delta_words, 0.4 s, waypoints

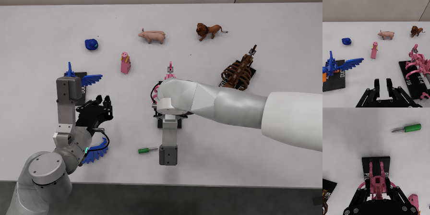R 18 759 310, 0 98 20, -100 0 1, 28. L -155 672 323, 20 48 85, 98 -17 -13, 15. Camera 848, -1 91 41, 100 1 0

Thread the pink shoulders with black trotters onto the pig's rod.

R right 1 away 21 tipaway 0 close 28 L right 0 close 1
